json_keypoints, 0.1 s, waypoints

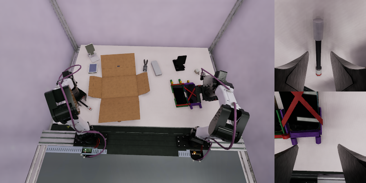R 251 -389 72, 35 1 -94, 12 -99 3, 78. L 238 413 18, 9 14 -99, 83 -55 -1, 42. Camera -187 29 930, 49 1 -87, 3 -100 0
{"right": {"points": [209.4, -390.4, 184.8, 245.5, -340.8, 70.7, 257.0, -437.7, 74.0]}, "left": {"points": [227.1, 396.0, 136.0, 263.6, 396.0, 17.5, 211.5, 430.5, 17.9]}}

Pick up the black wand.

{"right": {"points": [197.9, -397.6, 181.4, 231.0, -343.6, 68.5, 244.3, -439.8, 68.2]}, "left": {"points": [226.5, 395.6, 134.1, 262.1, 395.5, 15.4, 210.6, 429.7, 16.0]}}
